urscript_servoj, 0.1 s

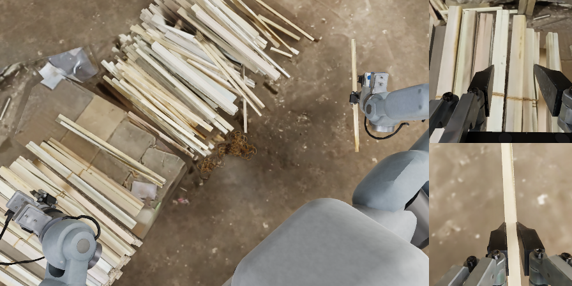R joints -45 13 -58 77 127 16 13, 238 -658 68, 35 -36 -87, -69 -72 2, 11. L joints 40 -35 9 -117 -97 22 -71, 536 303 374, 69 21 -69, 30 -95 1, 41. Camera 117 66 1437, 21 -18 -96, -65 -76 0
servoj([-0.7876, 0.2212, -1.0098, 1.3426, 2.2241, 0.2866, 0.2335]) # right
rq_move(227) # right
servoj([0.7052, -0.6056, 0.1534, -2.0397, -1.6897, 0.3880, -1.2446]) # left
rq_move(152) # left

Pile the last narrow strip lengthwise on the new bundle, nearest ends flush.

servoj([-0.7574, 0.0766, -0.9952, 1.5732, 2.1688, 0.2926, 0.3111]) # right
rq_move(255) # right
rq_move(151) # left
